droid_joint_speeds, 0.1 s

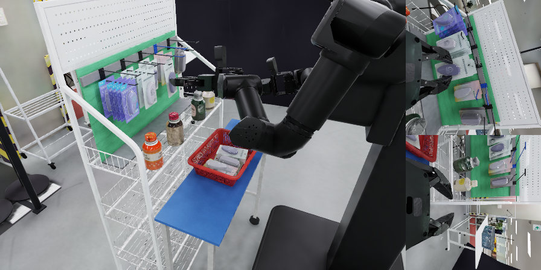R joints 38 -29 0 -116 -27 2 -12, 413 -327 87, 96 0 -30, 0 -100 0, 56. L joints -21 18 -53 -110 25 33 59, 571 21 232, 99 4 -10, 1 -97 -25, 38. Camera 50 872 618, 36 -76 -54, -91 -42 0

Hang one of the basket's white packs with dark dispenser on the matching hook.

[0.00, 0.00, 0.00, 0.00, 0.00, 0.00, 0.00, 0.37, -0.18, -0.11, 0.06, 0.35, 0.00, -0.12, -0.17, 0.75]
